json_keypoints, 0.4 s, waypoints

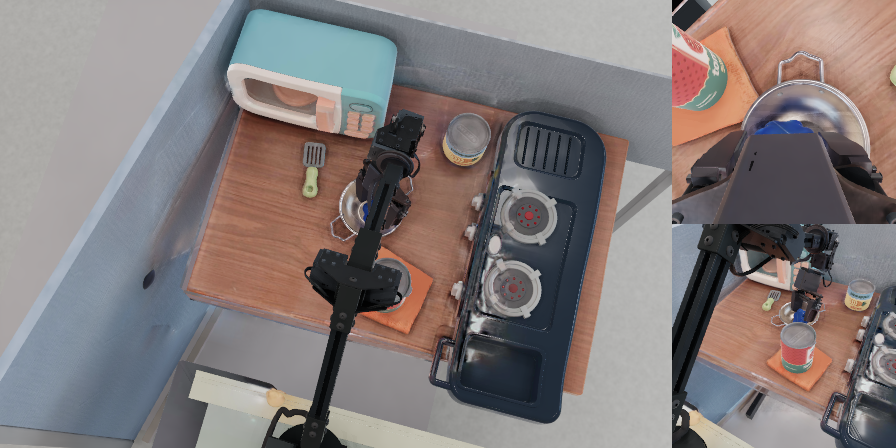R 373 6 41, -51 9 -86, 56 79 -25, 55. Camera 7 -35 1281, 25 7 -96, 28 -96 0
{"arm": {"points": [434.2, -4.1, 143.5, 352.0, -23.5, 50.3, 394.2, 35.9, 31.2]}}

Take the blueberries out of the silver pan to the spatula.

{"arm": {"points": [426.2, -1.1, 132.9, 346.0, -20.6, 37.8, 389.7, 38.6, 19.2]}}
